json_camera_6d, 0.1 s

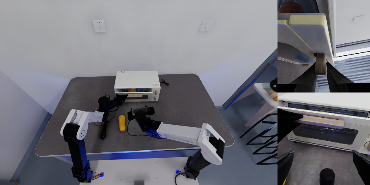R 1 108 786, -21 -45 87, 97 -19 14, 93. L -94 29 867, 77 -46 44, 14 -54 -83, 14. Camera 848, 0 -66 -75
{"right": {"position": [0.001, 0.108, 0.786], "rotation": [-0.098, -0.874, -0.476, 0.972, -0.187, 0.143], "gripper": 0.093}, "left": {"position": [-0.094, 0.029, 0.867], "rotation": [-0.619, -0.702, 0.353, 0.144, -0.543, -0.828], "gripper": 0.014}}

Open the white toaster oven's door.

{"right": {"position": [0.001, 0.108, 0.786], "rotation": [-0.099, -0.874, -0.476, 0.972, -0.188, 0.143], "gripper": 0.094}, "left": {"position": [-0.094, 0.064, 0.859], "rotation": [-0.540, -0.822, 0.177, 0.275, -0.372, -0.887], "gripper": 0.012}}
